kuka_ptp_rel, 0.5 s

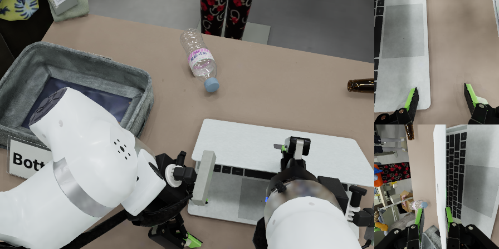R joints 154 50 -93 -147 29 173 131, 406 -9 148, 78 5 -62, -62 -4 -78, 38. L joints -56 -8 25 -156 -75 153 122, 332 111 17, 2 -62 -78, -100 -8 4, 77. Camera 27 58 747, 56 14 -81, 24 -97 0

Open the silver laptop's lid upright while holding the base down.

R: PTP_REL {A1 -6.62, A2 -3.74, A3 -2.84, A4 7.07, A5 -3.24, A6 -2.40, A7 -4.58}
R: GRIP(37.4)
L: PTP_REL {A1 -0.01, A2 0.22, A3 0.00, A4 0.09, A5 -0.28, A6 -0.05, A7 0.26}
L: GRIP(75.7)
